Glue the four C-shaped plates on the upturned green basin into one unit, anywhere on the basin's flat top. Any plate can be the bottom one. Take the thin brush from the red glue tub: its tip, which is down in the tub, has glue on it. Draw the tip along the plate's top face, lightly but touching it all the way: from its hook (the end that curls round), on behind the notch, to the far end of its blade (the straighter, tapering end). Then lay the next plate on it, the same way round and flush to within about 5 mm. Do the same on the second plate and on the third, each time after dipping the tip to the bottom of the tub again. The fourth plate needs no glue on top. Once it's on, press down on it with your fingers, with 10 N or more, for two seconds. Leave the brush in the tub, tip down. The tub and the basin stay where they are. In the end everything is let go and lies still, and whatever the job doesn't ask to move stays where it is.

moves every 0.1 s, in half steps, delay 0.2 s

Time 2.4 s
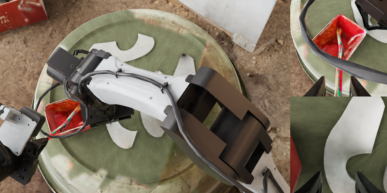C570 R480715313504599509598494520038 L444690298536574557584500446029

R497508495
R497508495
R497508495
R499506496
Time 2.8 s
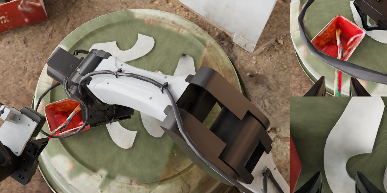C570 R480715313505599509598494519038 L444690298537574557584500445029

R498502498
hold
hold
hold
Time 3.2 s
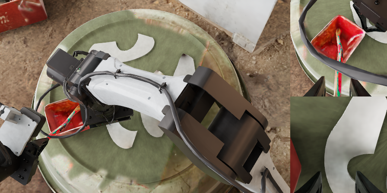C570 R479716312504600509598494519038 L444690298537574556584500445029

R498506500
R498514500502498502500
R498520502
R505522497
R507522495497498495500
R509524495497498495500
R507518497
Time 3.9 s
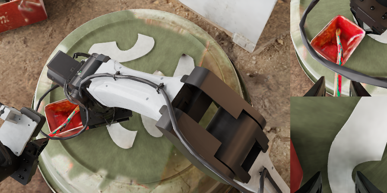C570 R479719313503600509598495519038 L444690298537574556584500445029

R505508497
R505504497
R504504499
R507504497
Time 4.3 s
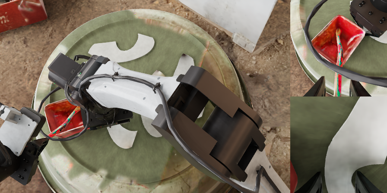C570 R479720312504600509598495519038 L444690298537574556584500445029

R505504497
R505504497
R504504499
R507504497
R505504497
R505504497
R504504499
R506504499498500498462
R505504497498498498462
R502504498498498500469
R502504498498498500469
R502504498498500500469
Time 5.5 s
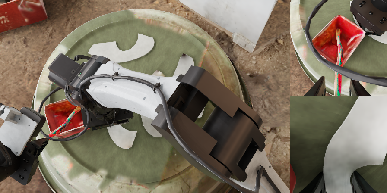C570 R479721312504600509598494519032 L444690298537574556584500445029

R491456503503502507490
R482406509508504513490
R519392493506510511490
R551382484506516511490
R589394463508520511490
R609420450507524509490
R622438446505526507490
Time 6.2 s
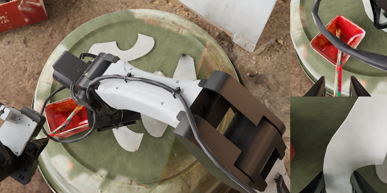C570 R488709306504600508599495516032 L444690298536574556584500445029

R620444446505528507490
R592460457503520505490
R563474469504514503490
R532484487502510502490
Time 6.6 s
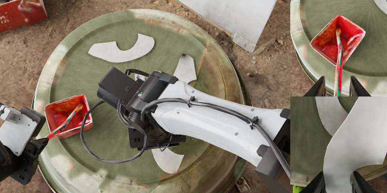C570 R508703295505600507600495506032 L444690298536574556584500446029

R514484498504508503490
R503478509505506505490
R500478510505506505490
R500478510505506505490
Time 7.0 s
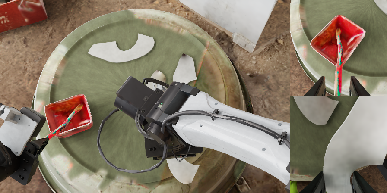C570 R512704292506600506600493505032 L444690298536574556584500446029

R500478510505506505490
R499480508505504505490
R497486506
R497492506
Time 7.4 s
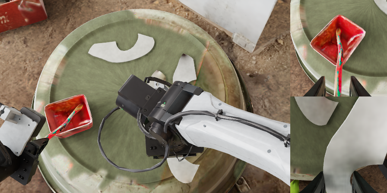C570 R512702292505600507600495503032 L444690298536574556584500446029

R499496504
R499496506
R497496504
R497496504
R497496504
R497496504
R497496504
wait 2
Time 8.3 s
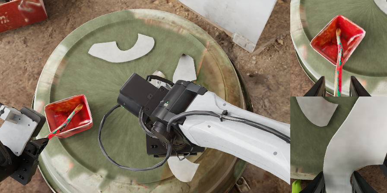C570 R512701293504600508600496502032 L444690298536574556584500446029

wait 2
L501524504498496502500
L501546508496494501500
L505564505494496499500
L510568498492498497500
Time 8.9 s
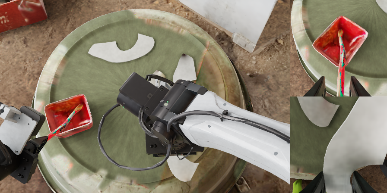C570 R512701293504600508600496502032 L444692300535573559584503446029

L511544496494500497495
L509524493494500497495
L507510495498500500495
L507508497500500500495
